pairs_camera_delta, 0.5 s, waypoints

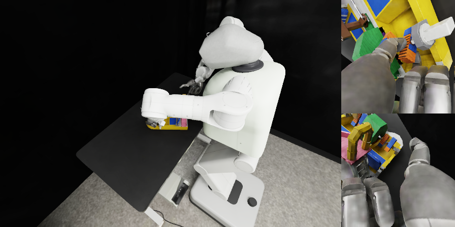R 99 -160 1188, -83 51 -23, -31 -76 -57, 93, tips -62 -46 199, -62 -158 197, -24 -79 96, -4 -83 91, 16 -88 80. L -85 58 1143, 46 39 80, -88 31 36, 18, tips -42 81 195, -42 107 195, -25 76 100, -5 79 94, 14 83 85. Camera 935, 0 -67 -74

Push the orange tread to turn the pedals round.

R: position x=+0 y=+0 z=+0 grip=+2 thumb thumb_x=+0 thumb_y=+0 thumb_z=+0 index index_x=+0 index_y=+0 index_z=+0 ring ring_x=+0 ring_y=+0 ring_z=+0 little little_x=+0 little_y=+0 little_z=+0 | L: position x=+15 y=+1 z=+0 rotation rx=-0.1 ry=-0.2 rz=+0.4 grip=-18 thumb thumb_x=+0 thumb_y=+0 thumb_z=+0 ring ring_x=+0 ring_y=+0 ring_z=+0
